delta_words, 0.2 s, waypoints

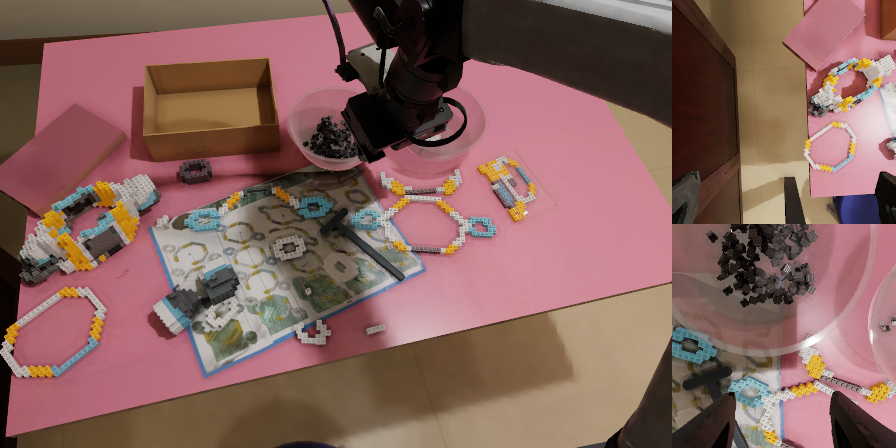R 89 465 367, -8 98 20, 88 -3 48, 50. L -393 261 154, -6 88 47, 98 -2 18, 90. Camera 570, 6 88 48, 100 -7 0

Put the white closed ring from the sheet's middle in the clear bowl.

R left 39 up 1 near 46 cw 9 open 7 L right 0
